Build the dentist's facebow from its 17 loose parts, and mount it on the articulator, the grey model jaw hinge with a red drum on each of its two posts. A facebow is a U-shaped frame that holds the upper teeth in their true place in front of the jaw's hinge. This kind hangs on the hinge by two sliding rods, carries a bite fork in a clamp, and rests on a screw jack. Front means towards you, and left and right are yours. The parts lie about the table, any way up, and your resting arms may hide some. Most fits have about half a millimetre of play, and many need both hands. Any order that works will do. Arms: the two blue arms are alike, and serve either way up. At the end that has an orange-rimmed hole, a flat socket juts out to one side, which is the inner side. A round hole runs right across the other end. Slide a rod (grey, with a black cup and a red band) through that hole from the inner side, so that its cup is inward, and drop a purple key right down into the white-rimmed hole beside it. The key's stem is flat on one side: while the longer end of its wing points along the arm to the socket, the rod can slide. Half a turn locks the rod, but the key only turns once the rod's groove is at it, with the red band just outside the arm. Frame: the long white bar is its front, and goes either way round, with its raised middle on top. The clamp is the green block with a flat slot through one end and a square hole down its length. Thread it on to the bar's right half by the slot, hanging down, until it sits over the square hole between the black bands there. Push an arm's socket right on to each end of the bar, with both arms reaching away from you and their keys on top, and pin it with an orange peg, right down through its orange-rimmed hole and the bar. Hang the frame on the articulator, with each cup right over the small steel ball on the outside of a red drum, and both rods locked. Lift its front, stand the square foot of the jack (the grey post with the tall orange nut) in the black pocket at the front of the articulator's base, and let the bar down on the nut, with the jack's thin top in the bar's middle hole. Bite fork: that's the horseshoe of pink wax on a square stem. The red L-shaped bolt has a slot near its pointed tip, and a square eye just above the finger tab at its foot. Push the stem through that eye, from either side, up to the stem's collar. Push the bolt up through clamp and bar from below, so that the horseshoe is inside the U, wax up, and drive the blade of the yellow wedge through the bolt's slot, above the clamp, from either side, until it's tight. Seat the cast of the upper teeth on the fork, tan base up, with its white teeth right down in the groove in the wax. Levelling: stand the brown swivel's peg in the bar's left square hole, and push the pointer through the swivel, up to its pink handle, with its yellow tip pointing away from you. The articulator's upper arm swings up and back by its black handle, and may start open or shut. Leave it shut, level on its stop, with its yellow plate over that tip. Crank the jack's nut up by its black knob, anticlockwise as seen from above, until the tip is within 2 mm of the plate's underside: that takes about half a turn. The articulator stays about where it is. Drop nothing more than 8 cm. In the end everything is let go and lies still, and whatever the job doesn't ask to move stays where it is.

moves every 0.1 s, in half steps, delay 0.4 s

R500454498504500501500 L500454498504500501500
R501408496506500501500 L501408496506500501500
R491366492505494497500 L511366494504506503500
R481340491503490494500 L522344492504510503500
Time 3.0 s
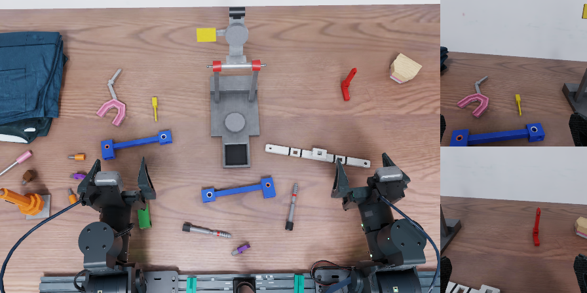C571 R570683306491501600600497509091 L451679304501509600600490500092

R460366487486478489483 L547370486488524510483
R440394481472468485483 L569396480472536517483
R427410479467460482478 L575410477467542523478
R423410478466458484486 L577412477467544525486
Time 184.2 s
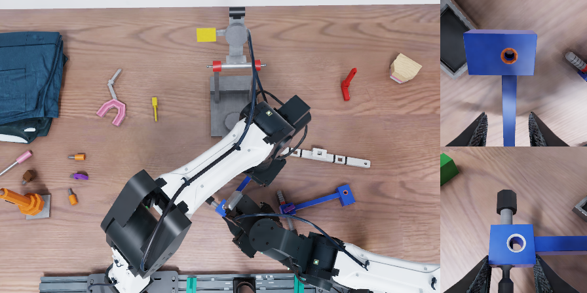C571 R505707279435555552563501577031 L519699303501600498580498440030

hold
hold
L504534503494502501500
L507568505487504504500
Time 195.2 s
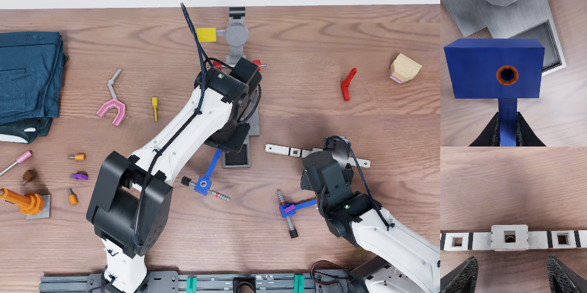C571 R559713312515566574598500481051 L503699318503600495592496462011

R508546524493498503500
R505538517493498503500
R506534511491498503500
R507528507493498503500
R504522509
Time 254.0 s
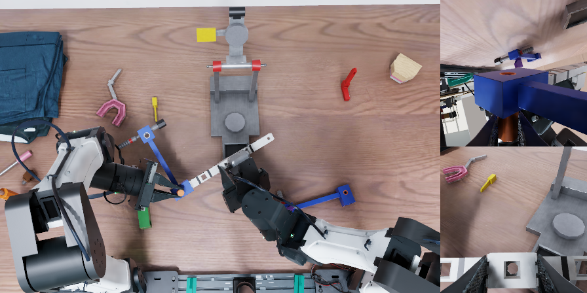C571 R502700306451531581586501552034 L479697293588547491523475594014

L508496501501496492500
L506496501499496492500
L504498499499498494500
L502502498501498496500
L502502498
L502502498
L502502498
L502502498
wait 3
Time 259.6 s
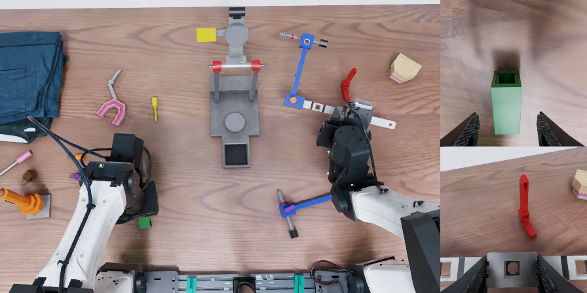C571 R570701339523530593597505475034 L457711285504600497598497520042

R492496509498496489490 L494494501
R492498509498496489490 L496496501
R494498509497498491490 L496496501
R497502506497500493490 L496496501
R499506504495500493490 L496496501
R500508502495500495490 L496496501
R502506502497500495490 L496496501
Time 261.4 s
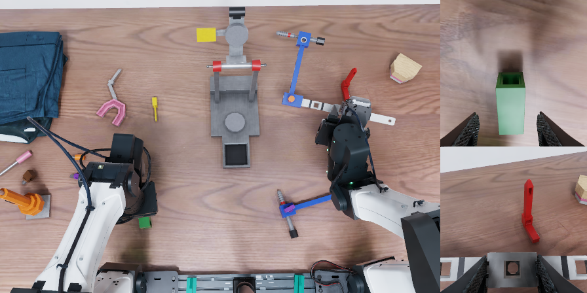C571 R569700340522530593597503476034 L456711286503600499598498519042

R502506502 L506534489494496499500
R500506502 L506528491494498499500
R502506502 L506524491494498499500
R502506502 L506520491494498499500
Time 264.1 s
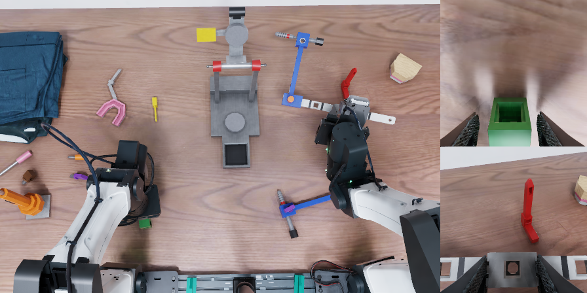C571 R569700341522530593597501477034 L456720286502600499598498520039

L502500500498500500485
L502500500500500500492
L500500500500500500492
L500500500498498500492
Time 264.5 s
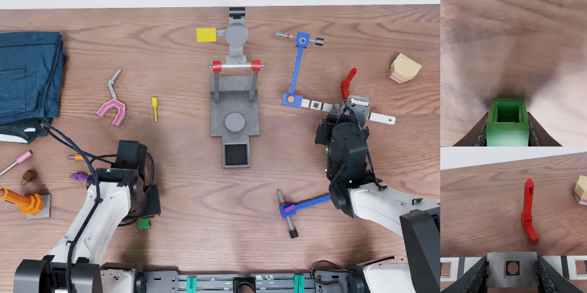C571 R569700341522530593597501477034 L456720286502600499598498520024

hold
hold
hold
L501472506502500498490
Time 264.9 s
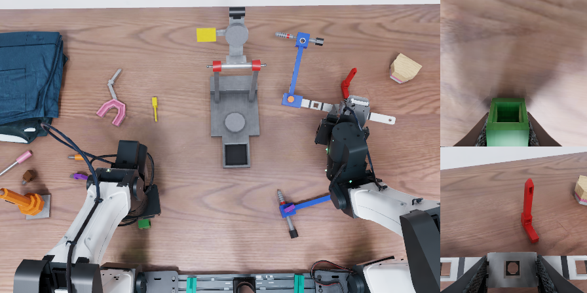C571 R569700341522530593597501477034 L456720286502600499598498521024

L501446514
L513436527508508499490
L524438537514516499490
L545466532509532497490
L561486533504546499490
L585500536503562496490
L601508535501574494490
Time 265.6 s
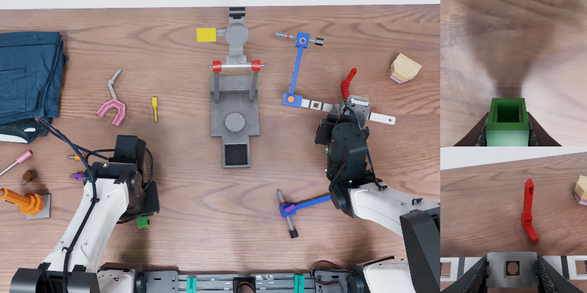C571 R569700341522530593597501477034 L457713287502600498598498519024

L599506536503574492490
L591506535503570494490
L572502527501556494490
L561502523501548494490
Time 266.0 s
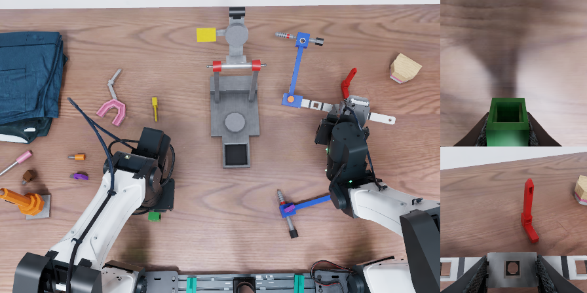C571 R569700341522530593597501477034 L468714290502600497600498491024

L540498517501532494490
L528496513503520494490
L509494508503510496490
L495496503504504499490
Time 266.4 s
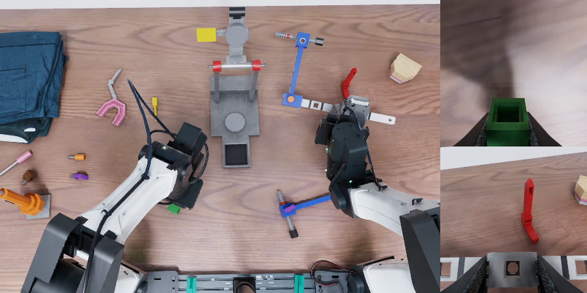C571 R569700341522530593597501477034 L479716293501600496592498462024

L495496503
L500496502
L500494500502504498490
L500494502502506498490
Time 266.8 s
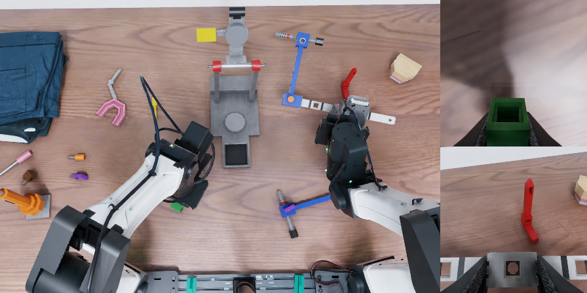C571 R569700341522530593597501477034 L480716294501600496590498457024

L502494502504504499490
L502494502504504499490
L500496502
L500494502
L500494502
L502494500
L502494500
L502494502
L500494502
L500510502505506497490
L500526500507508497490
L499528496504508499490
L497522493500506500490
L498512498
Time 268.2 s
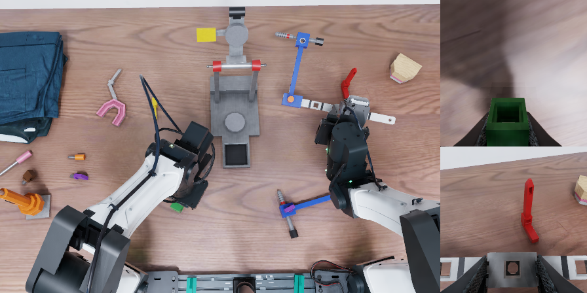C571 R569700341522530593597501477034 L480716294501600497590498456024

L499508496
L499508496
L499508496498500502490
L499508496
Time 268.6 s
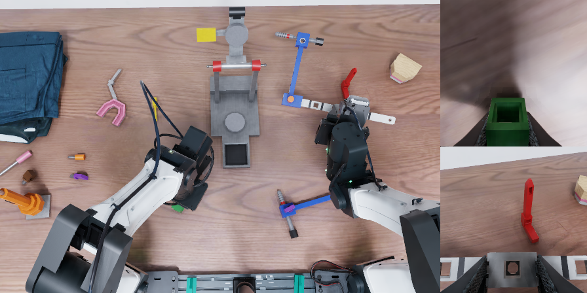C571 R569700341522530593597501477034 L481719294502600500589498455024

L497508495
L497506495
L497506495
L499508496
L499508496
L497506495
L497506495
L497506495
L499508496
L499506496
L497506495
L497506495
L497506495498500500516
L497508495498500500516
L499508496498502500511
L501506496
L499506496
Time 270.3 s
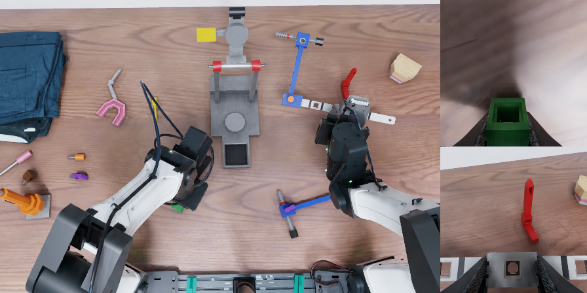C571 R569700341522530593597501477034 L480719294502600500589498455028

L499506496
L499506496
L499506496
L499506496
L501504496
L501504496
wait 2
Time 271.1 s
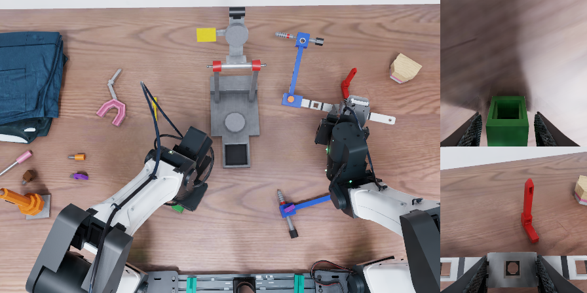C571 R569700341522530593597501477034 L480720294502600500589498455038

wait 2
L509466506504504499500
L518428511509504496500
L519418518511514498500
L525420529515522497500
L518454513506544509512
L512478502498560520512
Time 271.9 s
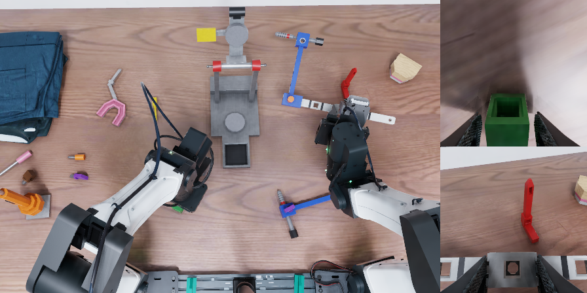C571 R569700341522530593597501477034 L479719292500600496589498455038

L510486502497576528513
L507490505496586532508
L507488507498592534512
L506484509500596535509
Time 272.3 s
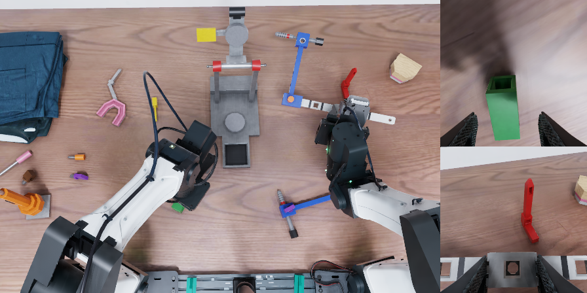C571 R569700341522530593597501477034 L482711292497600497580500441050

L507484507498596534512
L506484509498596536508
L500490502493596537500
L492494497491596539500
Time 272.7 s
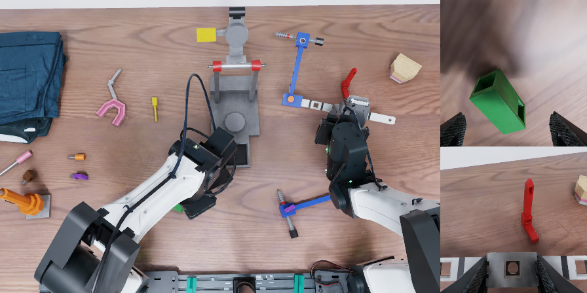C571 R569700341522530593597501477034 L482712290479598497546507411065

L494494499493590537500
L494496499494584535500
L497490504497568528500
L501482506501556518500
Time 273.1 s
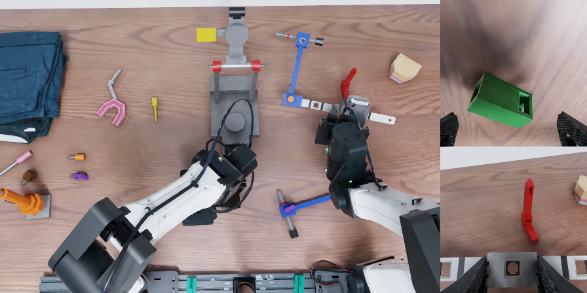C571 R569700341522530593597501477034 L483712288464593507498507400073

L501484508504536511500
L501484506505522505500
L497488508506506503500
L495494507504498503500
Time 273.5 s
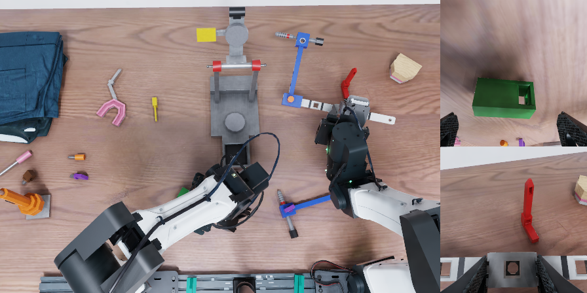C571 R569700341522530593597501477034 L481712287455588518461499408073

L495496507
L499496508
L499496506
L499496506
